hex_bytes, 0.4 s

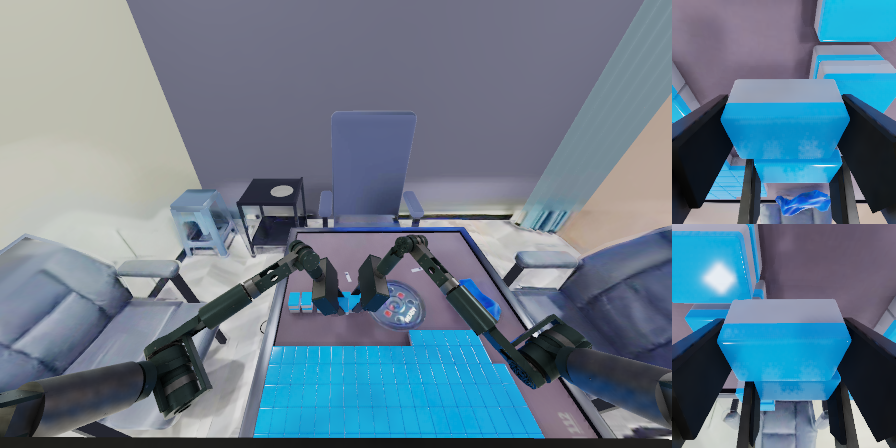R 64 675 454, -41 91 0, 0 0 -100, 51. L 12 678 446, 41 91 1, 0 0 100, 51. Base. Camera 769, 0 61 80, 100 0 0

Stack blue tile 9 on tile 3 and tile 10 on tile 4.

52263E95D7F47F98116EAB13A106CD7FE81B7EE6F5800800803
